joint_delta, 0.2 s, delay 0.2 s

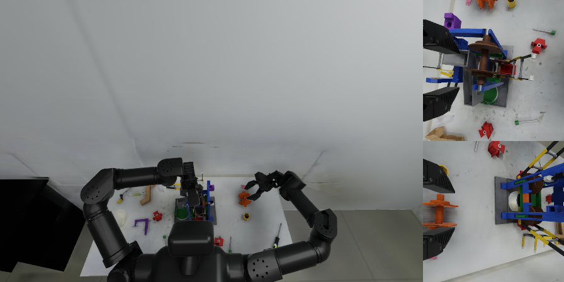R joints -102 -82 113 -94 -40 2 73, 427 -324 147, -3 58 -81, 100 3 -1, 62. L joints 49 150 76 -115 21 0 -81, 354 17 316, 19 -3 -98, -15 99 -6, 61. Camera -91 -56 1232, 67 -3 -74, -2 -100 2

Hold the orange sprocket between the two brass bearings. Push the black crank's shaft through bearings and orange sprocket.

R498507512482583574461501 L499370459425482552538499
